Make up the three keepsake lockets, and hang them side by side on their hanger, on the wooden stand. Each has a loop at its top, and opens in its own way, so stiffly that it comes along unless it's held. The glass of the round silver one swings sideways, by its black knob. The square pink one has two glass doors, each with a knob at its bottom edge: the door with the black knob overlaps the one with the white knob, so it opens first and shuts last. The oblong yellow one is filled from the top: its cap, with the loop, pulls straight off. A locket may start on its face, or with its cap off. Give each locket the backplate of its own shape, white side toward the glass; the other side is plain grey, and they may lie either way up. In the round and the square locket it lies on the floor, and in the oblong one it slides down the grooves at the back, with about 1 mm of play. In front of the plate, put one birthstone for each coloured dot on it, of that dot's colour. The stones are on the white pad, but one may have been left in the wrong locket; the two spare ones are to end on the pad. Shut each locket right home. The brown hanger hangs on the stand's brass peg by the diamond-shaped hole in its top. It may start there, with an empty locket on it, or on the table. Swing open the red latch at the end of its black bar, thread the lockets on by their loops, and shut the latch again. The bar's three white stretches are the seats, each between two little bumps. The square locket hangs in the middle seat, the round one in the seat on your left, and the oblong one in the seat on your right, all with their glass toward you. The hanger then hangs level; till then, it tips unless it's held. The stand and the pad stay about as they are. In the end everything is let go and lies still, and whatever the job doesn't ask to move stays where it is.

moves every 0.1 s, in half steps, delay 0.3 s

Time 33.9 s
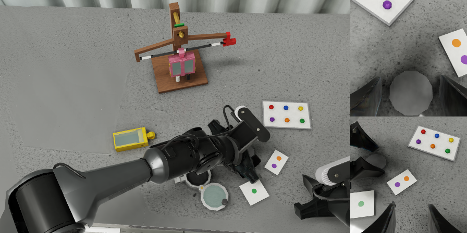C562 R555653295480572566596502528031 L534675319548580535557502418058

L500518500
L500516500
L500514500
L498508500
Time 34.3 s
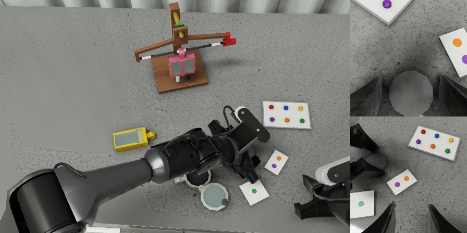C562 R555653295480572566596502528031 L534676319548580536557502418058

L498504500
L498504498
L498504498
L498504498
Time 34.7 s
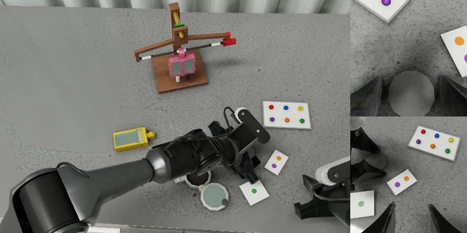C562 R555653295480572566596502528031 L534677319548580535557502418058

L498504498
L498504498
L498504498
L498504500
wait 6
L500502498498502502481
L500502498498502502481
L500502498498500502490
L500502498500500502495
L498502500500500502495
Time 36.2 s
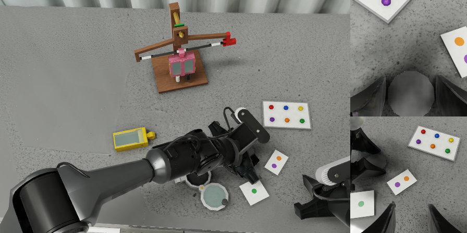C562 R555653295480572566596502528031 L534677319548580535557502418047

hold
L498502500500500502506
hold
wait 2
L496476498494496497500
